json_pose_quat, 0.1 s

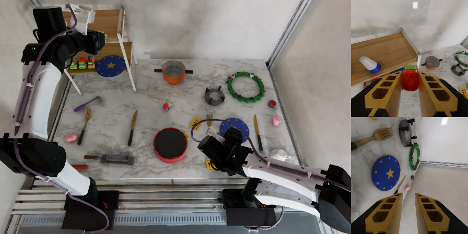R 229 -250 135, 81 -41 -43, 38 -19 90, 21. L 479 251 399, 86 -31 -42, -34 -94 -2, 24. Camera -109 -6 850, 50 -1 -86, -1 -100 1
{"right": {"position": [0.229, -0.250, 0.135], "rotation": [0.456, 0.719, 0.443, 0.281], "gripper": 0.021}, "left": {"position": [0.479, 0.251, 0.399], "rotation": [0.087, 0.828, -0.152, 0.532], "gripper": 0.024}}

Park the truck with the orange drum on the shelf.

{"right": {"gripper": 0.022}, "left": {"position": [0.513, 0.256, 0.392], "rotation": [0.082, 0.835, -0.130, 0.528], "gripper": 0.019}}
